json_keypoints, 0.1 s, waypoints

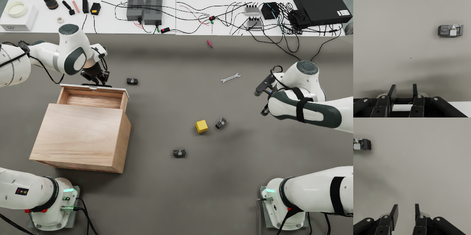R 371 -460 152, 0 0 -100, 72 -70 0, 31. L 527 362 152, -2 0 -100, -8 -100 1, 30. Camera -54 -17 1074, 39 -1 -92, 0 -100 1
{"right": {"points": [371.3, -459.9, 271.6, 353.1, -442.7, 151.5, 389.5, -478.1, 151.6]}, "left": {"points": [529.3, 362.8, 271.8, 525.4, 337.1, 151.9, 529.5, 387.4, 151.6]}}

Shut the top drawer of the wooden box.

{"right": {"points": [371.3, -460.8, 270.6, 353.1, -443.3, 150.6, 389.7, -479.0, 150.7]}, "left": {"points": [467.1, 362.6, 271.8, 465.4, 336.9, 151.8, 469.5, 387.6, 151.7]}}
